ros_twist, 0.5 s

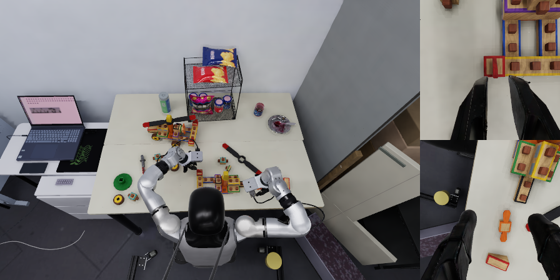R 194 -217 203, 5 18 -98, 96 27 10, 45. L 335 61 120, 2 -50 -87, -100 -4 0, 19. Camera -157 8 1169, 53 -2 -85, -1 -100 2

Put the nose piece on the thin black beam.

right_twist: {linear: {x: 0.011, y: -0.069, z: -0.012}, angular: {x: 0.01, y: 0.16, z: -0.70}}
right_gripper: {position: 0.046}
left_twist: {linear: {x: 0.000, y: 0.000, z: 0.000}, angular: {x: 0.00, y: 0.00, z: 0.00}}
left_gripper: {position: 0.020}
